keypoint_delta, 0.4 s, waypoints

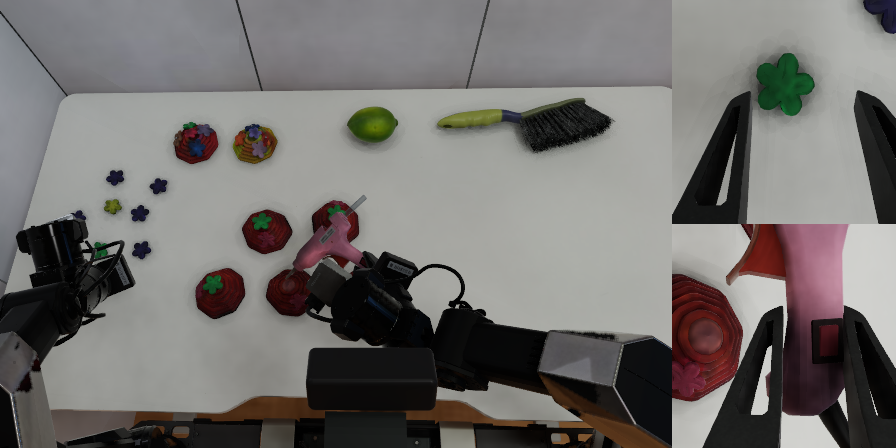R 1 716 266, -27 59 76, 52 -58 63, 24. L -403 787 281, -20 86 47, 92 0 39, 42. Camera 846, -5 91 42, 100 5 0

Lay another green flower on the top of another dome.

R500500500512486515488514485 L496511501497501501491500492
